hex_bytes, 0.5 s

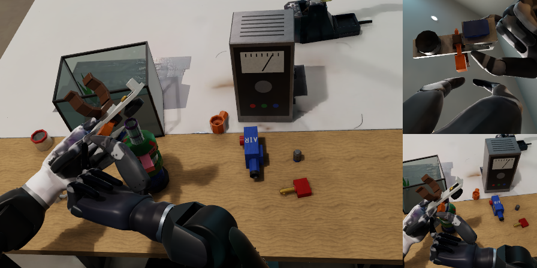R -230 445 377, -38 -44 82, -82 57 -8, 11, tips -19 80 179, -21 120 187, -26 87 129, -44 91 126, -64 96 121. L -226 471 433, 74 -67 5, 20 29 94, 31, tips 10 94 158, 9 156 163, 19 114 109, 37 109 105, 54 114 103. Camera 710, -11 76 64, 99 14 0

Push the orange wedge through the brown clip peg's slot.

8587E984F7FE809805FFF7FE8317F18007C17E7800800800800800800800800800800800800800800800FFF800800800800800800800800800800800800800800800
